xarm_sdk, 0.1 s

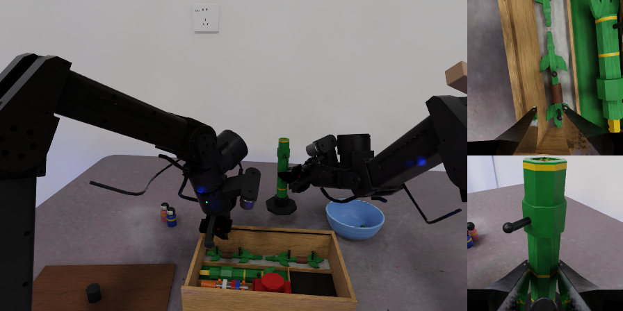R 518 -34 146, 53 81 -26, 84 -55 0, 24. L 350 84 83, 32 -16 -93, -95 1 -33, 20. Camera -195 -17 478, 92 14 -38, 15 -99 0
right.set_servo_cartesian([518.4, -34.5, 146.0, -179.3, -75.2, 56.2])
right.set_gripper_position(230)
left.set_servo_cartesian([349.9, 83.9, 83.1, -160.8, -8.5, -93.6])
left.set_gripper_position(194)

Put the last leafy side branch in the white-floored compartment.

right.set_servo_cartesian([518.5, -34.5, 145.7, -179.2, -75.2, 56.2])
right.set_gripper_position(131)
left.set_servo_cartesian([349.9, 83.9, 83.3, -160.7, -8.5, -93.6])
left.set_gripper_position(210)
